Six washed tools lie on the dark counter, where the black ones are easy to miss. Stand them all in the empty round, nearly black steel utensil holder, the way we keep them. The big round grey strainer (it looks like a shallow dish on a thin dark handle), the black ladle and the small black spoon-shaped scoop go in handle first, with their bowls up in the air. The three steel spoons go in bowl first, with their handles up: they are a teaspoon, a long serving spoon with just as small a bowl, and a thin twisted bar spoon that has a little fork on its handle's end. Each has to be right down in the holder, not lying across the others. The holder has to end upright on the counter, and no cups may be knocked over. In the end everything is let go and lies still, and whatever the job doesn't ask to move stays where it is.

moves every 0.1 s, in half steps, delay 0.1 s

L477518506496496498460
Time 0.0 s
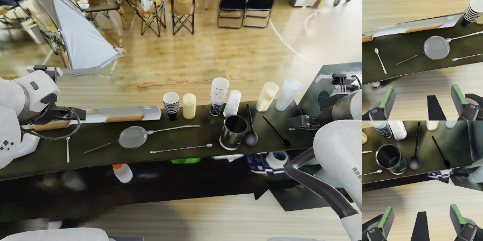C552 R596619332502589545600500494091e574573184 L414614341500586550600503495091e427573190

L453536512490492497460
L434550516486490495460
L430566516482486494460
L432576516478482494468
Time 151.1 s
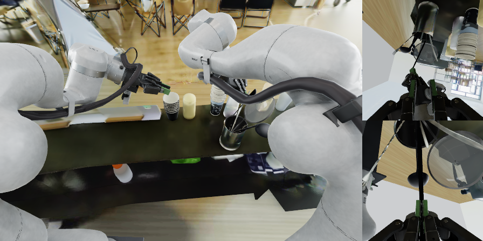C552 R564632374557573463561492579007e565562292 L490626385588546494494525597026e426550276

R510494501
R510494501
R508524503
R506554504
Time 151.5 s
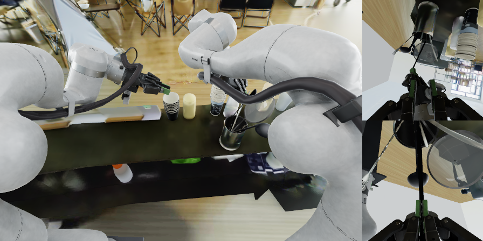C552 R564632374557573463562491578007e565562292 L490626385588546494494525597026e426550276

R504554504
R499570506
R497580510
R495594514
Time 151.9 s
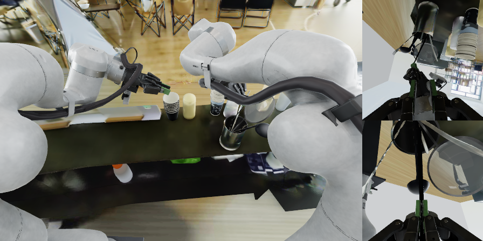C552 R565641375558573464562490578007e565563293 L490626385588546494494525597026e426550276

R497576512
R497580512
R497584514
R497588514
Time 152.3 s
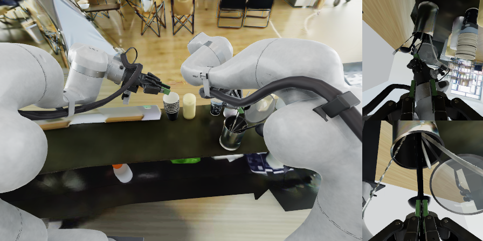C552 R564653375558573463562491578007e565565295 L490626385588546494494525597026e426550276

R497568512
R497562512
R497554514
R497550514
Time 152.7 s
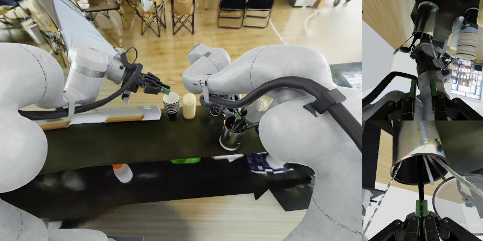C552 R564663376557573463562491578007e565568298 L490626385588546494494525597026e426550276

R499546512
R499538512
R499532512
R499526512
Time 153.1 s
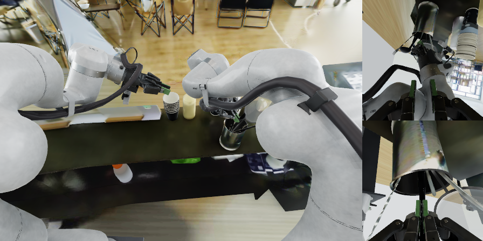C552 R564668376557573463562491578007e564569300 L490626385588546494494525597026e426550276

R499526512
R499524512
R499524510
R499524510
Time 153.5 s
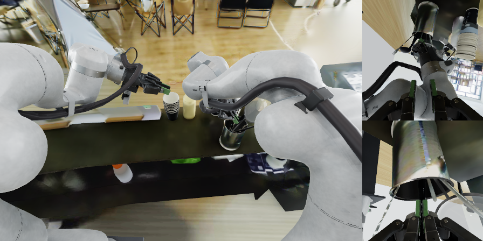C552 R563671377557573463562491578007e564570301 L490626385588546494494525597026e426550276

R501520508
R501516508
R501512508
R501510508
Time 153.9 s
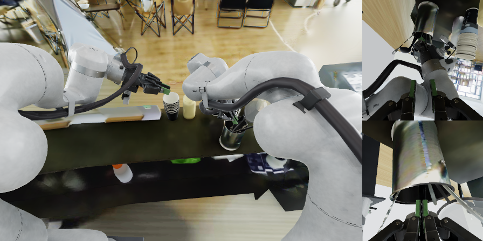C552 R563672377557573463562491578007e564571302 L490626385588546494494525597026e426550276

R501510508
R501510508
R501510508
R501508506
R499506506
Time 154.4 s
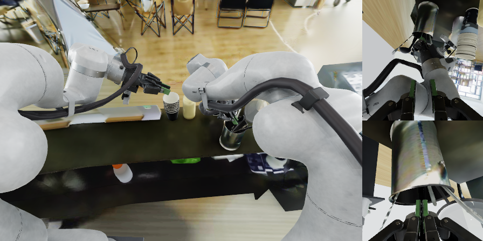C552 R563673377558573463561490578007e564571302 L490626385588546494494525597026e426550276

R499502506
R499498506
R499496506
R499496506
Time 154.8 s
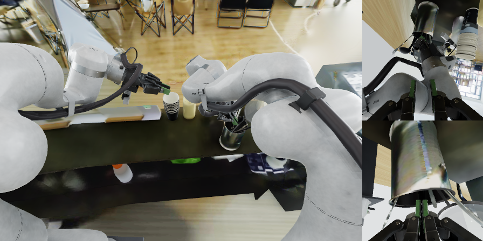C552 R563673377559572463561490578007e563572302 L490626385588546494494525597026e426550276

R499496506
R500498504
hold
hold
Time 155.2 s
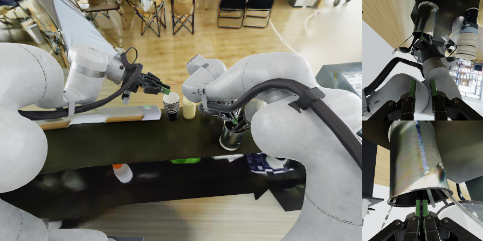C552 R563673378559572464561490578007e563572302 L490626385588546494494525597026e426550276

hold
hold
hold
R498496500498500500516
R496494502498500500516
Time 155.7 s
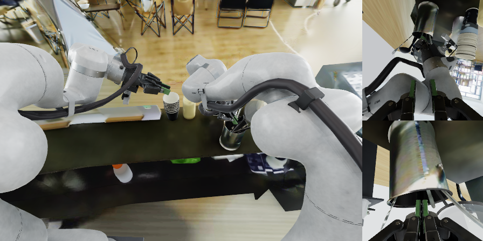C552 R563673378559573464561489578007e563572303 L490626385588546494494525597026e426550276

R494488501498500500516
R490484503498500500506
R481470508
R471456514
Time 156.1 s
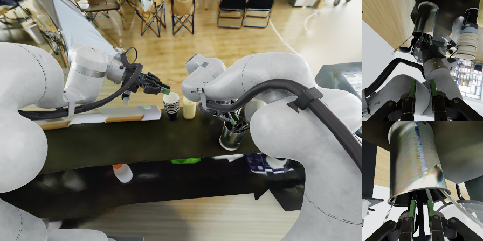C552 R562672379559573464561489578023e563572303 L490626385588546494494525597026e426550276

R465428515
R462406517
R471380514
R479362508
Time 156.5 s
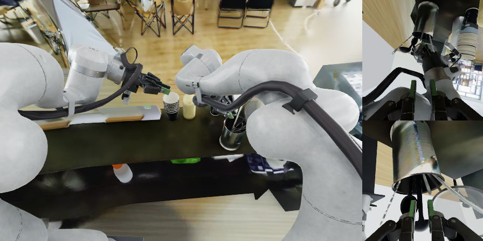C552 R558660382560572465561487578023e561572302 L490626385588546494494525597026e426550276

R494352501496500504500
R506348497496498504500
R509390493496498504500
R509434493
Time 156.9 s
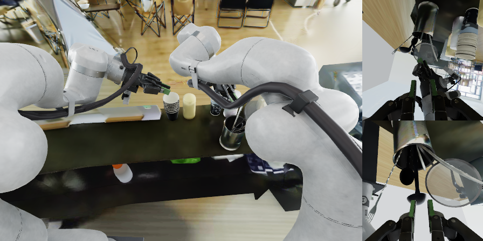C552 R557639383559572464562488578023e560571301 L490626385588546494494525597026e426550276

R507472493
R505494492494498501500
R505498492494498501500
R503498494
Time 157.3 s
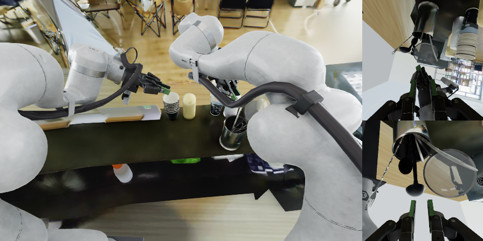C552 R557636383559573464562488578023e560570300 L490626385588546494494525597026e426550276

R501498494
R501498494
R500498496
hold
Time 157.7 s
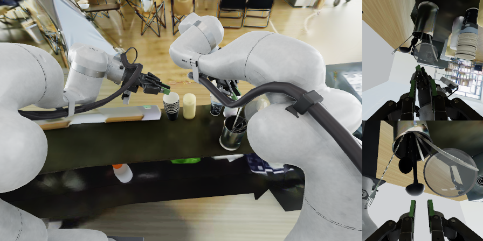C552 R558636383559572464561489578023e560570300 L489626385588546494494525597026e426550276

hold
hold
hold
hold
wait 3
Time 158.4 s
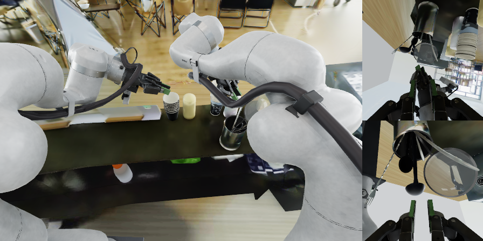C552 R558636382559572464561490579023e560570300 L489626385588546494494525597026e426550276

hold
hold
hold
hold
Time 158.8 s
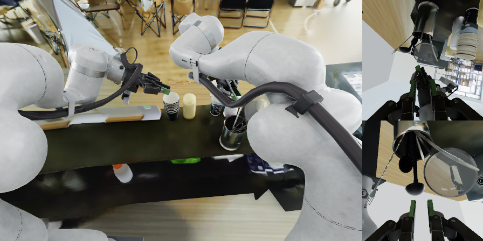C552 R558636382559572464561490579023e560570300 L489626385588546494494525597026e426550276

hold
hold
hold
hold
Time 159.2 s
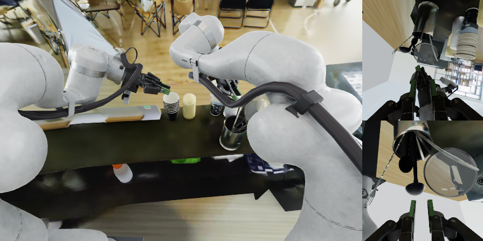C552 R558636382559572464561490579023e560570300 L490626385588546494494525597026e426550276

hold
hold
hold
hold
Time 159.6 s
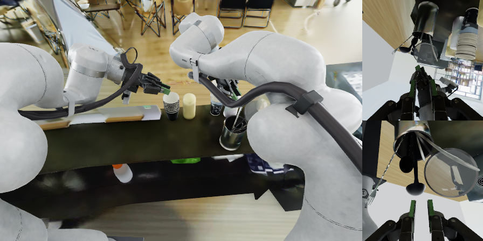C552 R558636382559572463561490578023e560570300 L490626385588546494494525597026e426550276

done
